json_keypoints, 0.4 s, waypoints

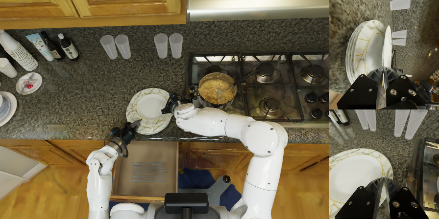R 581 57 106, 65 27 -71, 38 -92 -1, 0. L 493 217 78, 81 -47 -35, 30 -18 94, 3. Camera 0 6 1144, 46 7 -88, 0 -100 -8
{"right": {"points": [503.5, 24.0, 190.9, 577.4, 66.2, 105.7, 585.1, 47.7, 105.6]}, "left": {"points": [395.8, 273.8, 119.8, 496.4, 215.1, 88.6, 489.4, 219.2, 67.1]}}

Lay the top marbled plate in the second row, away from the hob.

{"right": {"points": [503.2, 23.8, 193.4, 578.0, 65.8, 108.9, 585.7, 47.3, 108.9]}, "left": {"points": [392.4, 276.8, 137.1, 492.9, 218.6, 105.6, 487.1, 222.1, 86.8]}}
